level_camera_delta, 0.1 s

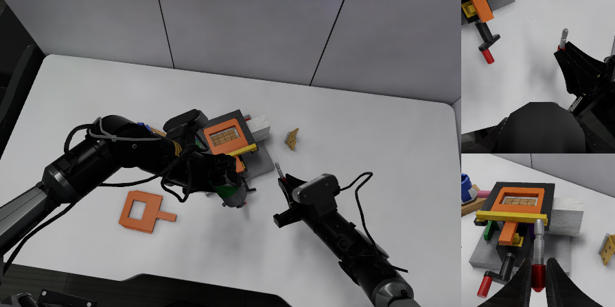R 115 696 224, -47 46 75, 87 8 50, 11. L -11 600 193, 61 79 -2, 79 -61 0, 44. Camera 870, 0 92 38, 100 0 0

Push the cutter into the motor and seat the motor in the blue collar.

R478491470507488503489 L500500500500500500456
